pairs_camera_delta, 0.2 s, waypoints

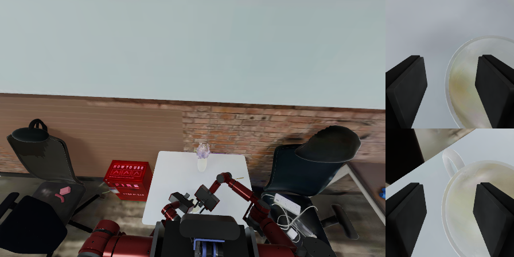R 41 542 1045, -50 82 27, -72 -57 40, 40. L -27 497 1085, 43 20 88, 79 38 -47, 41. Camera 1213, 1 -69 -72

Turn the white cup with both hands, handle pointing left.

R: position x=+0 y=+7 z=+6 rotation rx=-0.1 ry=+0.0 rz=+0.0 grip=-1 | L: position x=+0 y=+7 z=+6 rotation rx=-0.2 ry=-0.1 rz=+0.1 grip=-1
